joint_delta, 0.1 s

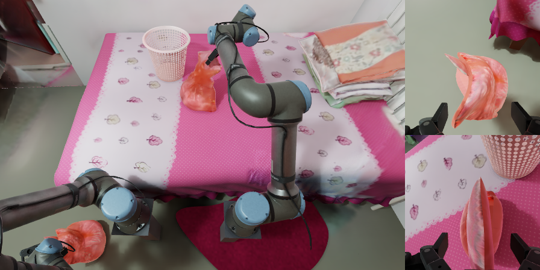R joints -78 -130 -48 -88 121 -49, 764 -85 826, -3 53 -85, 88 -39 -28, 88. L joints 56 -130 -137 -14 66 125, -146 642 386, 41 23 -88, 41 -91 -5, 88. Camera -195 -45 1527, 56 -1 -83, 2 -100 3

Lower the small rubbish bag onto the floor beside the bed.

R518506447558498520500
